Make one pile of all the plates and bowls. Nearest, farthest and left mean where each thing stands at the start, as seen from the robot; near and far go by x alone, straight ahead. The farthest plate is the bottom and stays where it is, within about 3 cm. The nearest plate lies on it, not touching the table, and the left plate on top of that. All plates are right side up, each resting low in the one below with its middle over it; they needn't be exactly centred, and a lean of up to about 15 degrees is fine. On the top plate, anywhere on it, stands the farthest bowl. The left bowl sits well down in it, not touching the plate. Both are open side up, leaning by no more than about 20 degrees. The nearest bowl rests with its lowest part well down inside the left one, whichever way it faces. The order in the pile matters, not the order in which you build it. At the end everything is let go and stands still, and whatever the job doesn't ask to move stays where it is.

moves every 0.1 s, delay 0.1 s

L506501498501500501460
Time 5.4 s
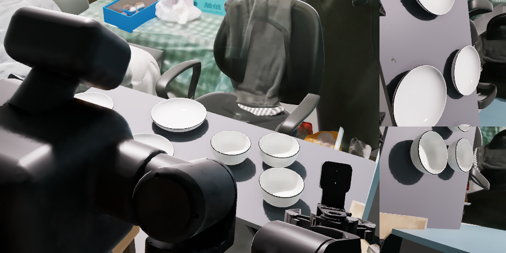C535 R570684422520560577597498476108e503669315 L419690503558560556572496430108e359670391

L512502495502501502460
L527504488505503505460
L537506485507504508460
L554507477511508512460e484492510
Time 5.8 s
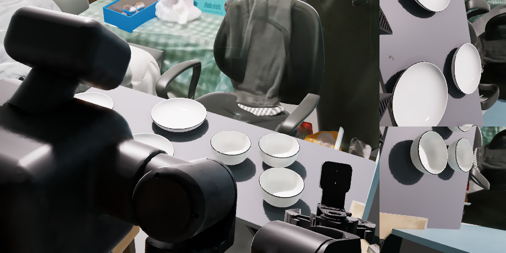C535 R570684422520560577597498476108e503669315 L428691500553560559571507429063e357670393

L562509473515510516463e481493525
L568511467516513517475
L569510467517513518488
L568511469516512517500
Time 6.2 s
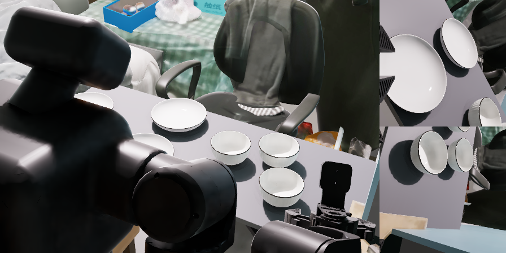C535 R570684422520560577597498476108e503669315 L451695492544558568555542428028e356670406

L569512471515512516500
L556516484511509512500
L545518495508507508500
L523516505504503504500
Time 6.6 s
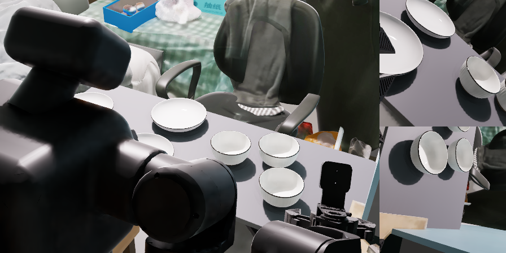C535 R570684422520560577597498476108e503669315 L473702487542555572537563431027e367675425

L511512508
L503506506
L501501503
L501499500
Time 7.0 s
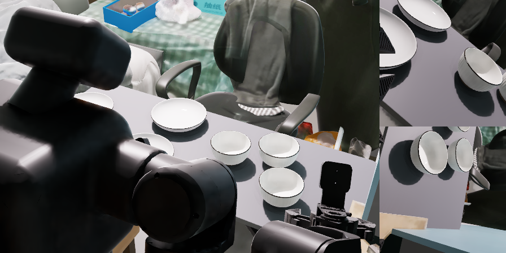C535 R570684422520560577597498476108e503669315 L475705489542555573535564432027e371676427

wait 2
L501503503
L501506506
L501514512
L501520517
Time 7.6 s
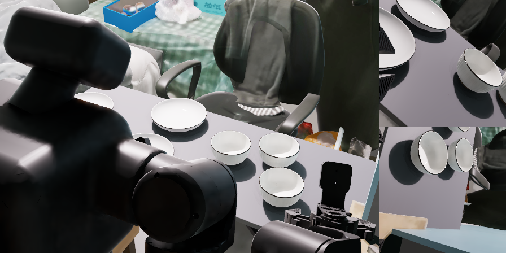C535 R570684422520560577597498476108e503669315 L477707491543554572536564432027e371676428

L499521518
L499518516
L499513511
L499508507
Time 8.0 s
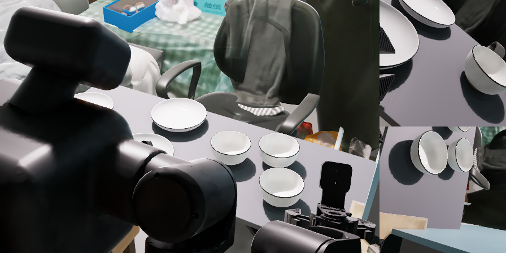C535 R570684422520560577597498476108e503669315 L477714497542554572535564431027e371675428

L500503504
L500501502
hold
hold
